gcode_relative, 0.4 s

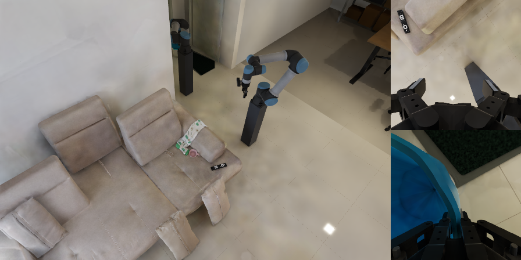R -425 -1264 282, -6 -10 -99, 54 84 -12, 8. L 324 599 1023, -1 0 -100, -66 -75 0, 85. Camera 1811 1575 2677, -42 -46 -79, -74 67 1

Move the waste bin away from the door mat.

T1 G91 G1 X-0.3 Y0.4 Z11.5 A0.0 B0.1 C0.0 S0.3
